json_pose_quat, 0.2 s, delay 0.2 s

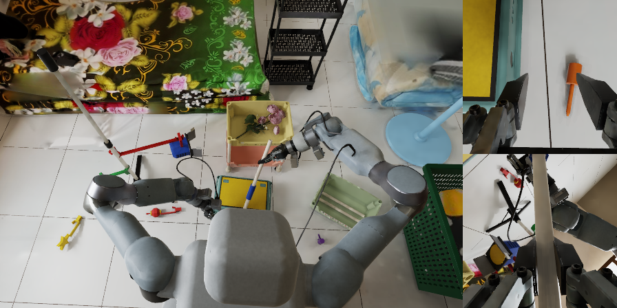R 467 -74 472, -26 81 -54, -76 18 63, 15. L 326 85 135, -12 -53 -84, -99 3 12, 46. Camera -48 40 1535, 45 1 -89, 6 -100 2
{"right": {"position": [0.467, -0.074, 0.472], "rotation": [0.103, -0.436, 0.760, 0.471], "gripper": 0.015}, "left": {"position": [0.326, 0.085, 0.135], "rotation": [0.239, 0.679, -0.678, 0.151], "gripper": 0.046}}

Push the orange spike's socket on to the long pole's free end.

{"right": {"gripper": 0.000}, "left": {"position": [0.275, 0.097, 0.076], "rotation": [0.206, 0.606, -0.751, 0.162]}}
